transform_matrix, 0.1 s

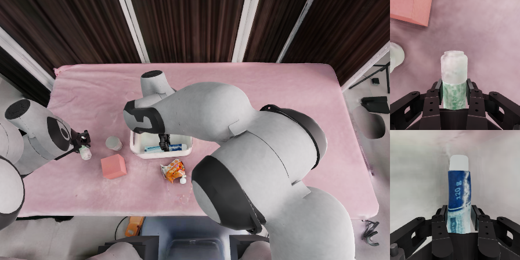R 428 97 41, -42 -3 -90, -90 -1 43, 34. L 422 444 61, 0 0 -100, -51 86 0, 31. Camera 146 -40 862, 40 2 -92, -1 -100 -3
right matrix: 0.024 -0.905 -0.425 0.428 -1.000 -0.013 -0.028 0.097 0.020 0.425 -0.905 0.041; gripper: 0.034
left matrix: -0.859 -0.512 0.001 0.422 -0.512 0.859 -0.004 0.444 0.002 -0.004 -1.000 0.061; gripper: 0.031

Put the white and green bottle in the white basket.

right matrix: 0.032 -0.905 -0.424 0.426 -0.999 -0.020 -0.032 0.096 0.021 0.425 -0.905 0.034; gripper: 0.048
left gripper: 0.000
